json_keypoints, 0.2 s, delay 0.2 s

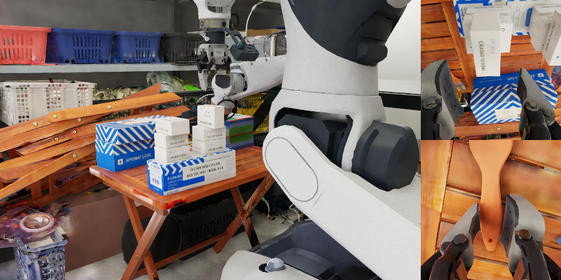R 466 26 20, 32 12 -94, 34 -94 0, 21. L 247 178 257, 0 0 -100, -1 100 0, 59. Camera -499 786 334, 76 -61 -22, -62 -78 0
{"right": {"points": [427.9, 12.0, 133.2, 459.4, 45.6, 20.5, 473.4, 7.0, 20.4]}, "left": {"points": [246.8, 178.1, 377.3, 246.8, 217.6, 257.3, 247.9, 138.2, 257.4]}}

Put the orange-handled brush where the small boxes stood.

{"right": {"points": [427.1, 12.2, 133.8, 453.7, 59.1, 21.1, 477.4, -6.3, 20.9]}, "left": {"points": [246.8, 178.1, 377.4, 246.9, 218.1, 257.4, 248.0, 137.7, 257.5]}}
